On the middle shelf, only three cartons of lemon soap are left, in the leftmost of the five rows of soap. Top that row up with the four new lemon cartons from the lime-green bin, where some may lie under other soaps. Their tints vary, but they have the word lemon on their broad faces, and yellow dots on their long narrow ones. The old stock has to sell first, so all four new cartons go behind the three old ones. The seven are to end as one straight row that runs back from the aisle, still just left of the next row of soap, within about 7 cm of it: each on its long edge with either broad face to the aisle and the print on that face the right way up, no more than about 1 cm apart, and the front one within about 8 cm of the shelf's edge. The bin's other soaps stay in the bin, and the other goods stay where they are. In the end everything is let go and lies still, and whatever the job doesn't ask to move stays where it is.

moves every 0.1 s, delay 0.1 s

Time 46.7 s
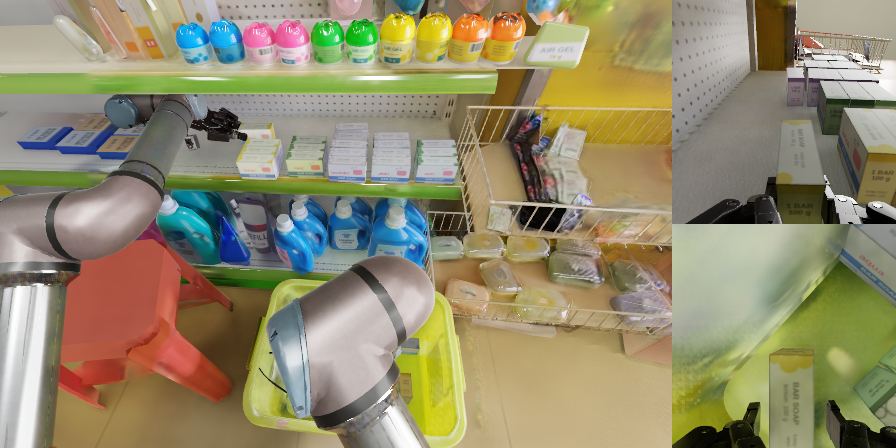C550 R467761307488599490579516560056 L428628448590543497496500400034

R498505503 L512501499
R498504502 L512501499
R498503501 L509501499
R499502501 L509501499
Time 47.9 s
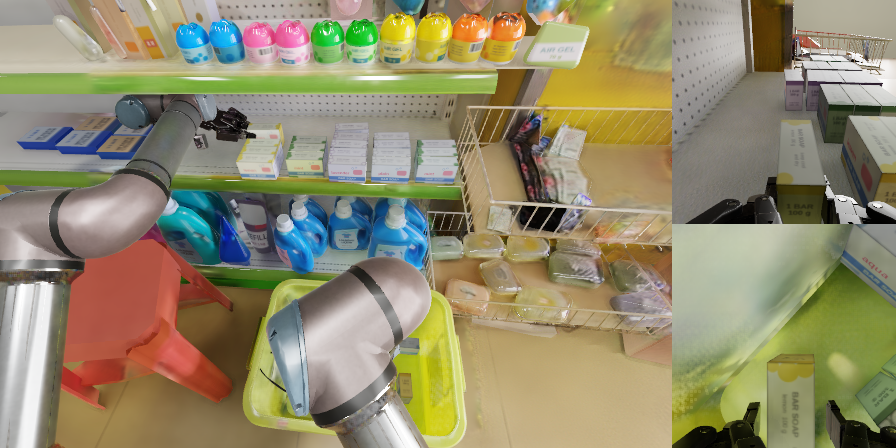C550 R467763308488599490579516560056 L434628447590543496495500400034

L505501499
L505501499499501500490
L505501499
L505501499
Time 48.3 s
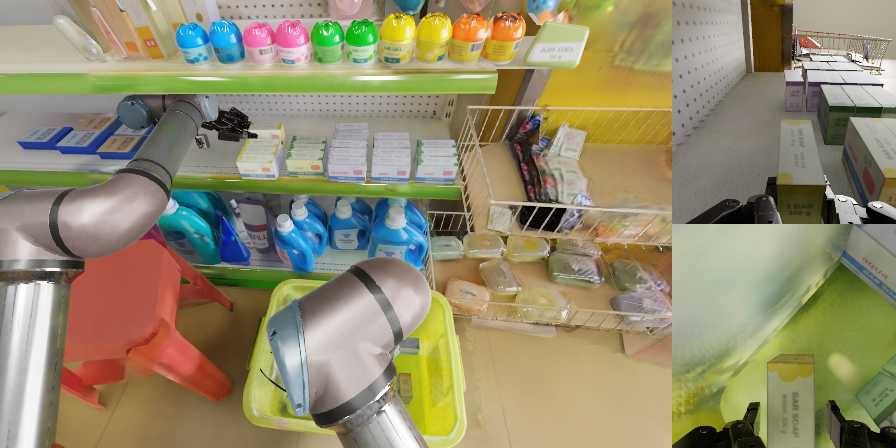C550 R467763308488599490579516560056 L436628447590543495495500400034

L504501500
L504501500
L504501500
L504501500
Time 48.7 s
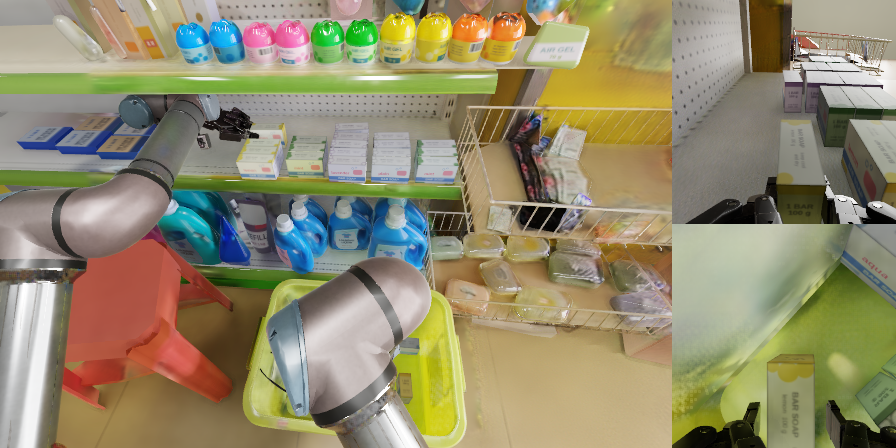C550 R467763308488599490579516560056 L437628447590543494494500400034

L504501500
L503501500
L503501499
L503501499
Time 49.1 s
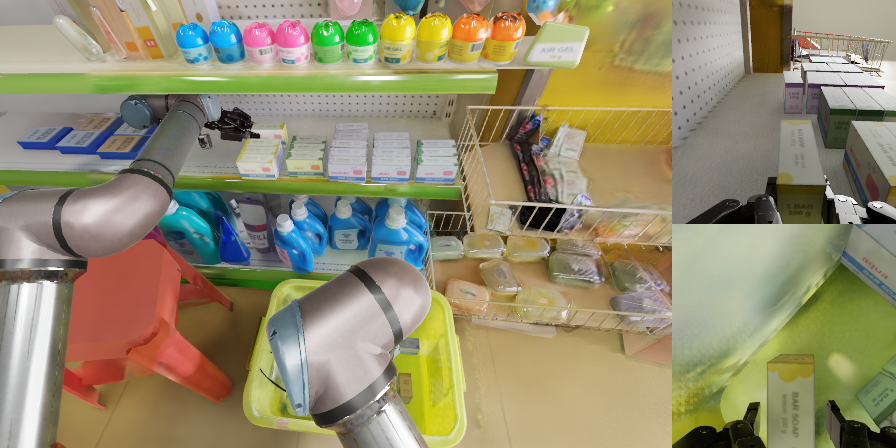C550 R467763308488599490579516560056 L437628447590543495494500400034

L502501499
L502501499
hold
hold
